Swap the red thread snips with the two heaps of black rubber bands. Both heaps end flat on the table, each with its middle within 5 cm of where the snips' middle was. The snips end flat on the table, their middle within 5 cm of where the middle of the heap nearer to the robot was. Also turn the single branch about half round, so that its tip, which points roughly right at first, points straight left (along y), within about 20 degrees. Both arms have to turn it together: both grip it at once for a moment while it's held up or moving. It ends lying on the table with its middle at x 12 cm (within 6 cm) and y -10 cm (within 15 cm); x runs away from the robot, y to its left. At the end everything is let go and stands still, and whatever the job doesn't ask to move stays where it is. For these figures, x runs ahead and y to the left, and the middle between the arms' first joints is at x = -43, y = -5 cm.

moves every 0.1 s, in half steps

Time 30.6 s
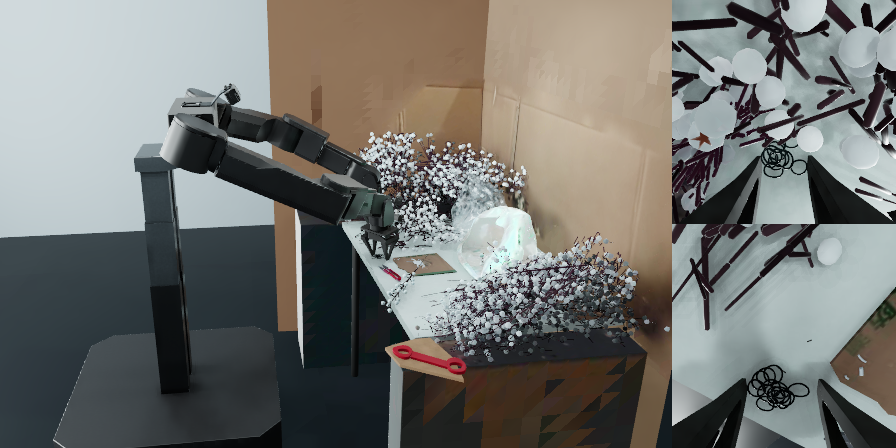C520 R535698711506600506574500433053e499621643 L534698775508600498479500402035e464610791

R488512498499500504492 L491510493498502502492
R488512498499500504492 L491510493497502504495
R488512500499500504492 L491510495497500504495
R486512500499500504492 L491510493498500502506
R486512500499500504495 L491510493
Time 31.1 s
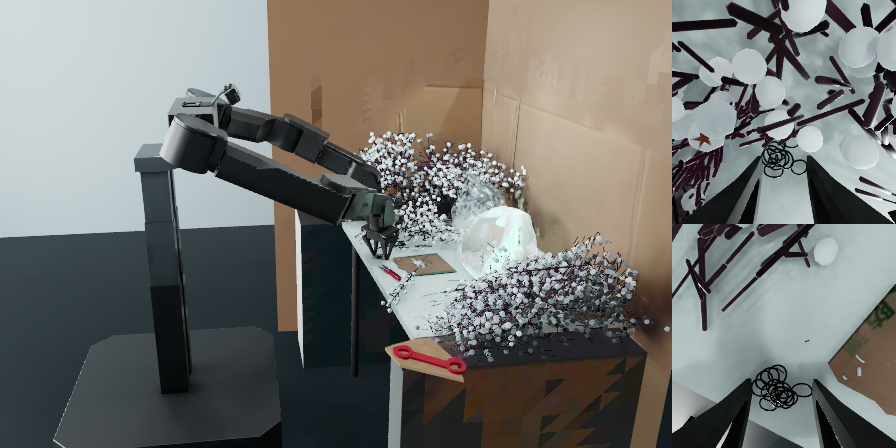C520 R535698711506600506574500432047e499621643 L534698775508600498479500402034e464610791

R486512500499500504495 L491510493
R486490500499500504506 L491488495
R486468500 L491466495
R490452503 L495450491
R503438505 L504438501
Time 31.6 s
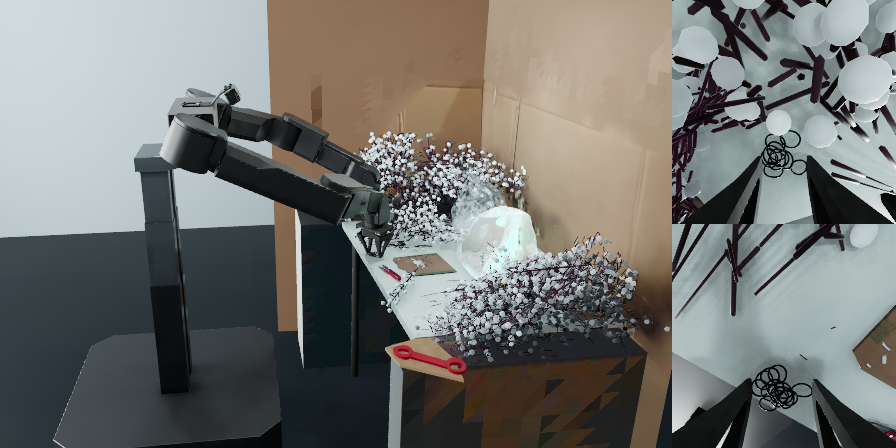C520 R530697712502600505574502433046e499621643 L531697772504600497477498403034e464609792

R515450494 L511446510
R525458495503500494500 L509466505
R519472496 L504484501
R515474496 L504486503
R515474496 L504486503
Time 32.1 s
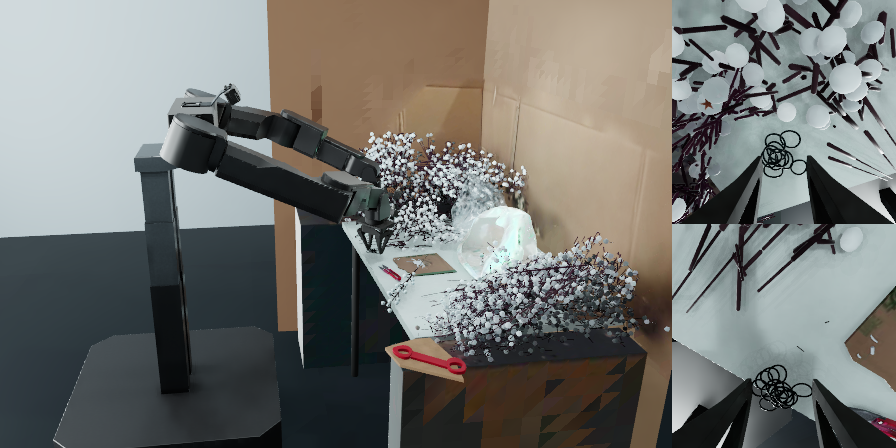C520 R530693712502600505574502433046e500619642 L532692773505600497478499403034e463607793

R517474496 L504486503
R515480496 L504486503
R508488497 L503488505
R502496498 L504492503
hold
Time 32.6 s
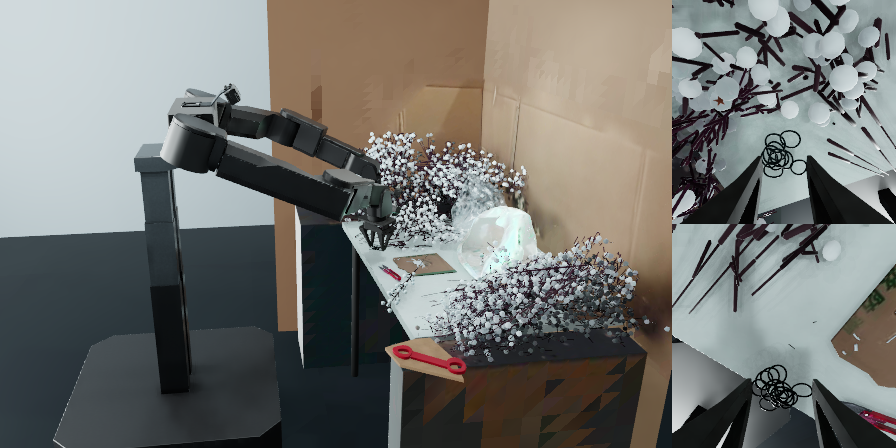C520 R532691711504600506574501433046e500617640 L532690774506600497478498402034e462606794

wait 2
R503476494 L499476494500504500500
R504454488 L495454489
R515456464503502496500 L488456466500514498500
R518472444 L476476440500524498500
R516492429498502500500 L468494427500528500500
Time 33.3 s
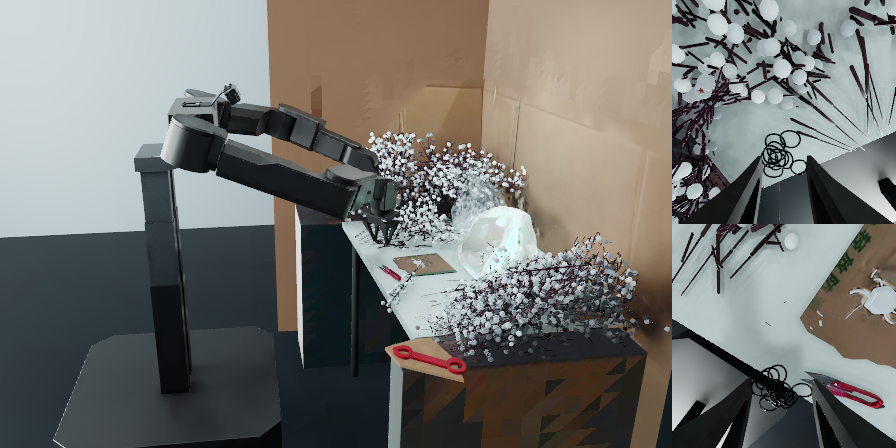C520 R535683702504600506573501432046e502613632 L530682766507600496469498405034e461602796

R515498431e505480446 L474500426502532502500
R514496439500502500500e503476450 L483504431504530501500
R522498430 L496504425502530500500
R518506428 L502506413500534500500
R516508427498504500500 L508506410502534500500
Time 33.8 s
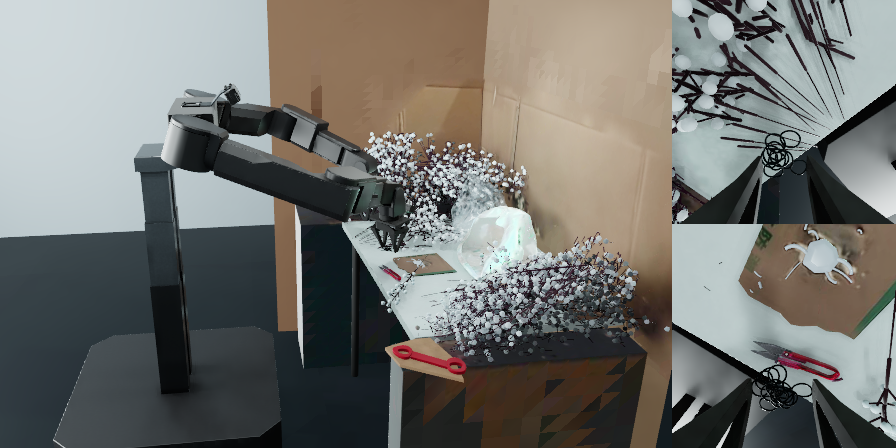C520 R540682686504600506571501430046e502609618 L527682750505600495446498416034e464602792

R516506429 L507506418502532500500
R515504431 L507506422502530500500e534514458
R518502430500504500500 L508506426502528500500e534514458
R520502430 L510506423500526500500
R520502430498504498500 L512510425502528500500
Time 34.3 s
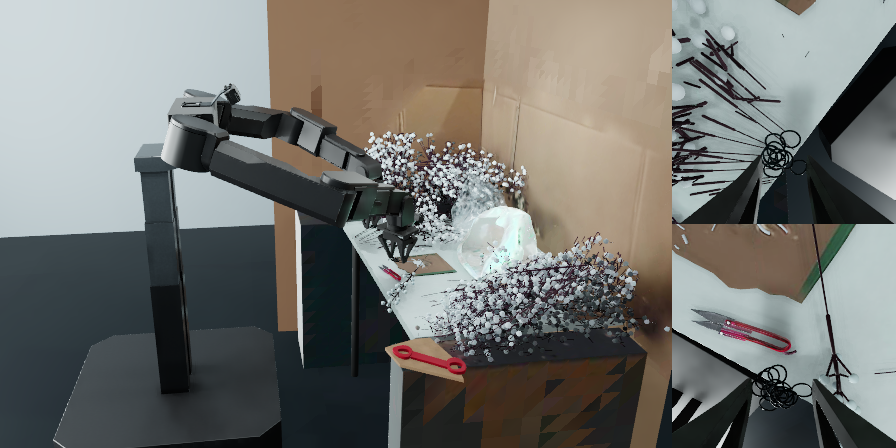C520 R544683670504600506570501429046e500608606 L528681732504600493427498432034e472603784

R520502428 L512512429504526501500
R520502428 L515510435504526499500
R522502426500504500500 L514524443504524499500
R524504425498506500500 L516542454504516499500
R529504419498508498500 L509554461504514501500
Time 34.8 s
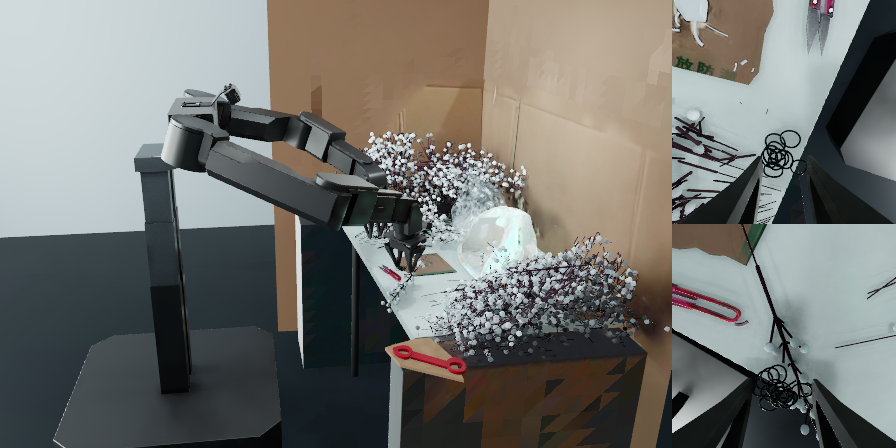C520 R547683652504600506570502428046e497606595 L531684714504600492412500452034e480605771

R531504417498510498500 L505556480504508503500
R530504413496510499500e490486472 L498560498
R529502417498508500500 L499558508
R532502415496508497500 L499546508
R528508411496510499500 L496538501
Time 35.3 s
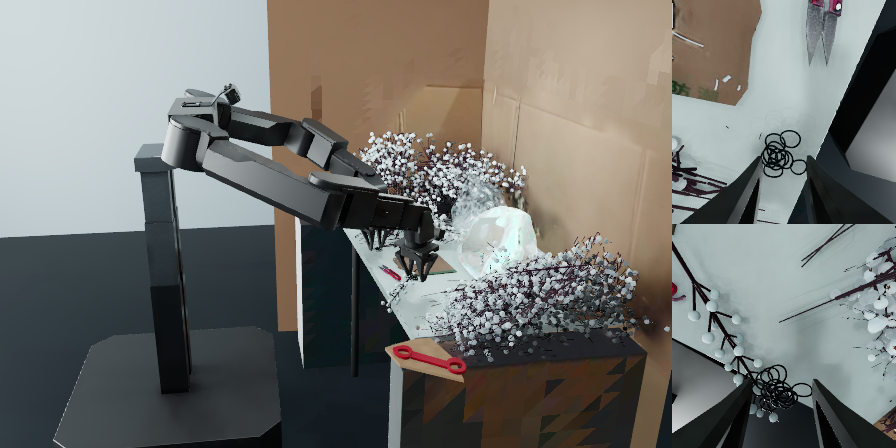C520 R553682635505600506568501426046e494603588 L531692713504600493411500454034e481609766

R524510412496508499500 L498532500
R523520416496508499500 L496532499
R523530422496508499500 L496530501
R515528446496508501500 L496526501
R505542462496508501500 L496522501
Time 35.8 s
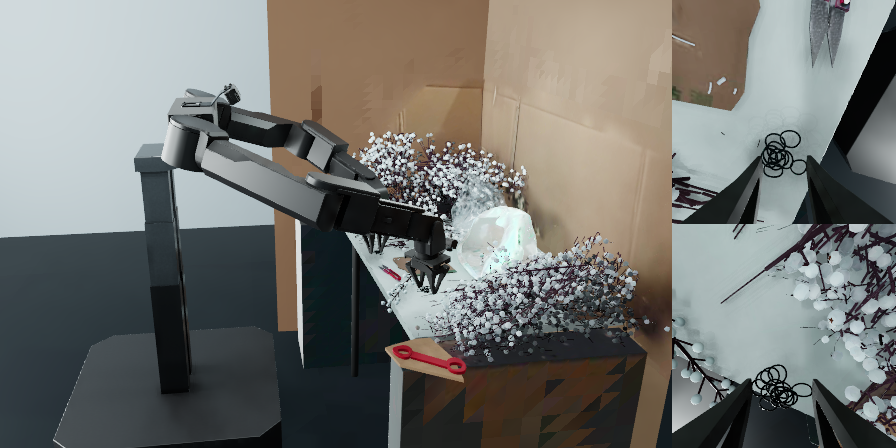C520 R559683622507600507565501424046e493603585 L531695713504600493411500454034e481610765

R499550476 L496518499
R493558479495502505500 L496518499
R488560482495502505500 L496518499
R493552495 L496518499
R489544505495498505500 L496514499
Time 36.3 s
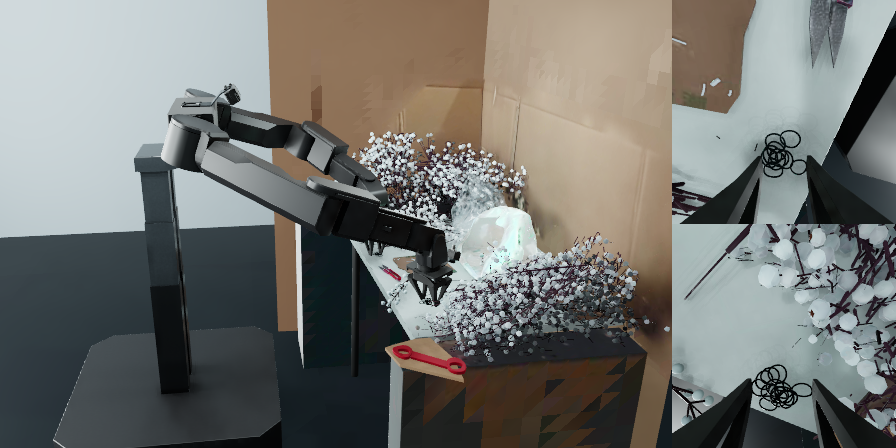C520 R560689617508600506563500422046e493605586 L531696712503600493411500454034e482611765

R491542505495498505500 L498508500
R492540503e502528514
R490538501e499528510
R490536503
R493532505
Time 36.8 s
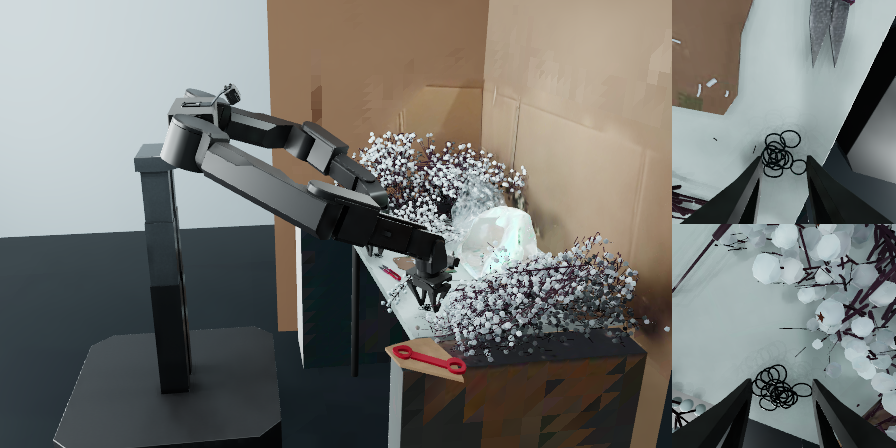C520 R559693617507600505564500423046e493608588 L531697712503600494411500454034e482611764

R493530505
R489532505
R489528505
R491526505
R491524505
R491524505
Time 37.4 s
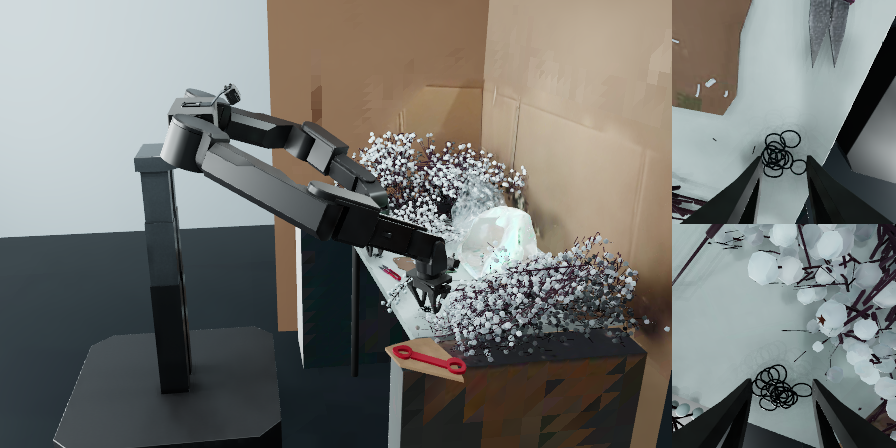C520 R559695617506600505563500423046e493609588 L531697712503600494411500454034e482612764

R491524505
R493518505
R498508502
hold
hold
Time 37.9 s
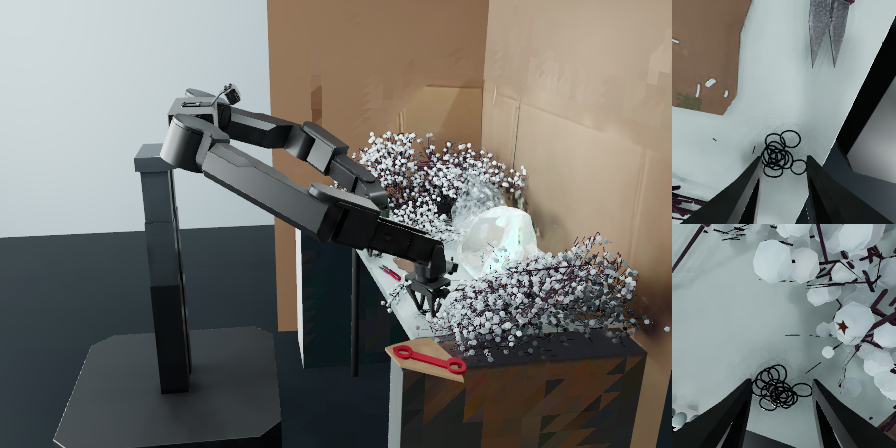C520 R558697618505600504564500423046e493610589 L531697712503600494411500454034e482612764

hold
R498502500500500500514 L500500500500500500514
R498502502500500500514 L502500502500500500514
R498502502500500500509 L500500500500500500509
hold
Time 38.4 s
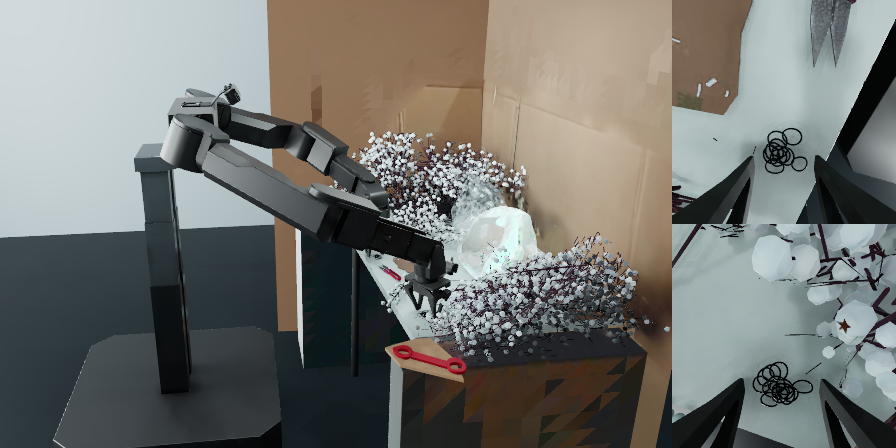C520 R558697617505600504564500423059e493610589 L531697713503600494411500454046e482612764

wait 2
R500478500 L500476500
R500454500 L500452500
R499430510502494498500 L504430488
R501412506503492496500 L511412479495502495500
R492418517505480495500 L517426464493500493500
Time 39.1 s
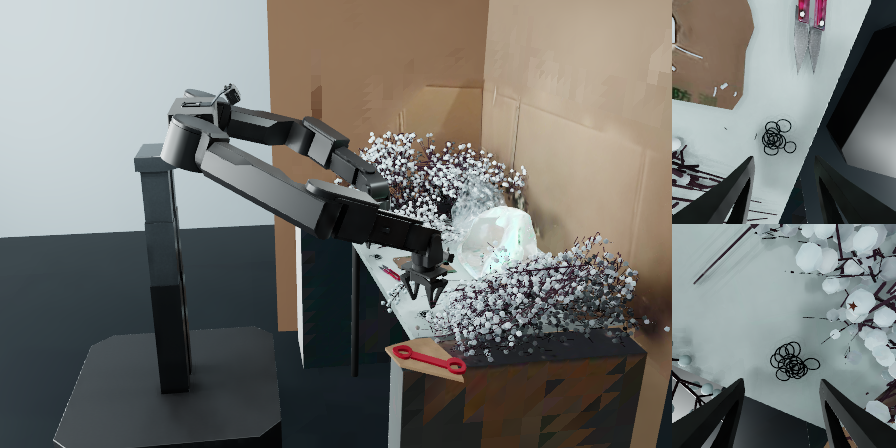C520 R555689620503600503568500426059e492607586 L531687710503600495411500454046e483607764

R475438535505466495500 L517450448491500493500
R462466541503462496500 L514472429490502497500
R462474541503462496500 L516480413490504497500
R461480535500462498500 L522484414491502495500
R463480533500462498500 L526488431493498495500
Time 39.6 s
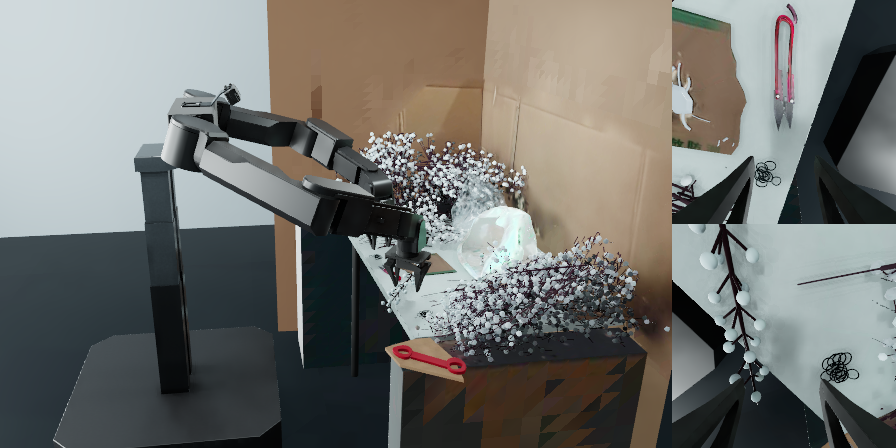C520 R545685631502600506588502453059e491604582 L534683693506599489410500456046e486607756

R477480523501474496500e493496489 L526500443495496495500
R490480511501486496500e493498489 L522510444492496497500e506526454
R495484503502494498500 L513512463494498499500e502526470
R497494492 L507522481496496501500
R497494490 L513524496
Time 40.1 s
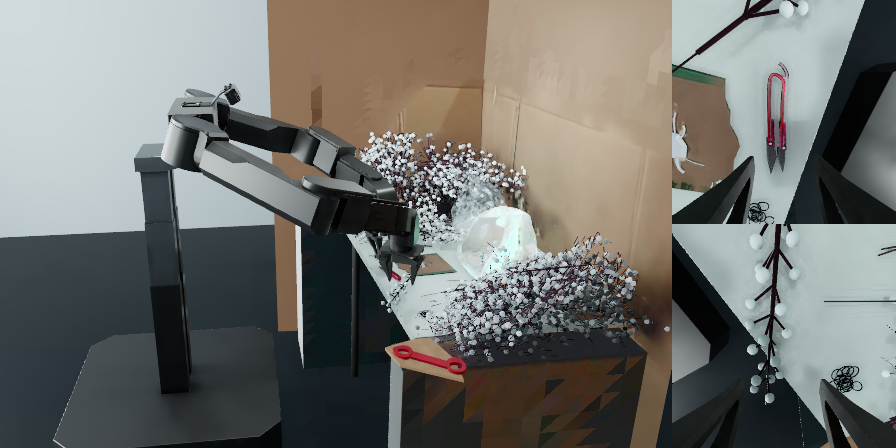C520 R543683634503600507593500462059e491603582 L537687683508599485411500455046e487611747

R499494490 L509526495
R499494490 L505518495
R499494490 L504516501
R499494492 L505514505
R500494498 L501518504
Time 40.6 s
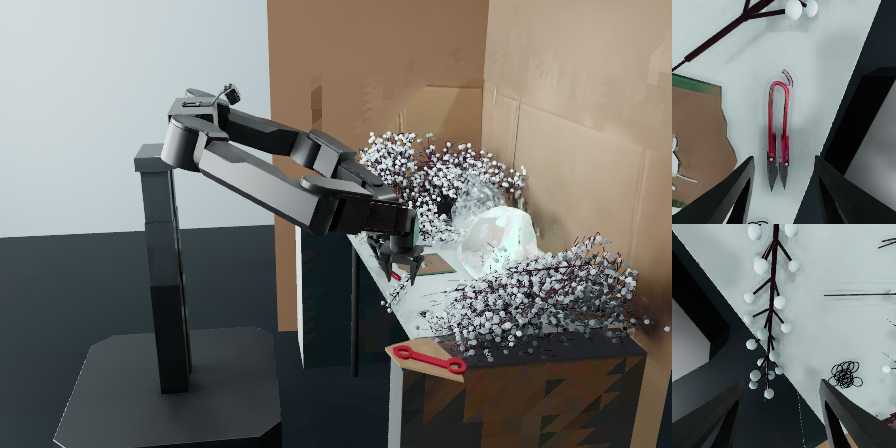C520 R542683633502600507593500462059e490603581 L538691682508599485411500454046e487613744

R502496500 L500512502
R502496500 L500510500
R502496500 L504510501
L504514503
L501514504
